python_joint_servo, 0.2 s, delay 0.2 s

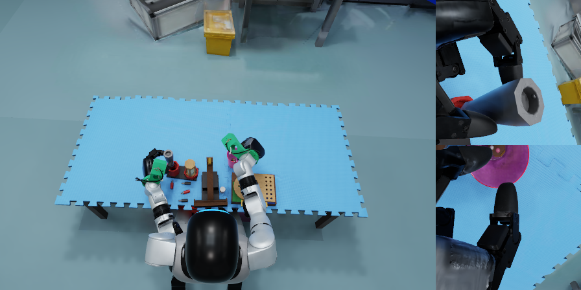R joints -49 -8 15 38 -31 57 -4, 441 -101 128, 22 45 -86, 91 -41 2, 25, tips 6 70 125, 3 104 119, -42 46 51. L joints -19 -2 33 14 31 10 -10, 394 185 137, 60 -76 -26, -80 -57 -20, 32, tips -6 -69 129, -7 -108 124, -46 -48 60. Camera -132 -2 1105, 52 -1 -85, 1 -100 2
right.servo_j([-0.857, -0.133, 0.264, 0.666, -0.537, 0.998, -0.067])
right.gripper.move(0.025)
right.move_thumb(0.006, 0.070, 0.125)
right.move_index(0.003, 0.104, 0.119)
right.move_middle(-0.042, 0.046, 0.051)
left.servo_j([-0.339, -0.042, 0.581, 0.248, 0.534, 0.171, -0.172])
left.gripper.move(0.032)
left.move_thumb(-0.006, -0.069, 0.129)
left.move_index(-0.007, -0.108, 0.124)
left.move_middle(-0.046, -0.048, 0.060)

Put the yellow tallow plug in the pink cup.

right.gripper.move(0.032)
right.move_index(0.003, 0.103, 0.118)
left.servo_j([-0.339, -0.040, 0.566, 0.252, 0.536, 0.167, -0.169])
left.gripper.move(0.000)
left.move_thumb(-0.006, -0.068, 0.129)
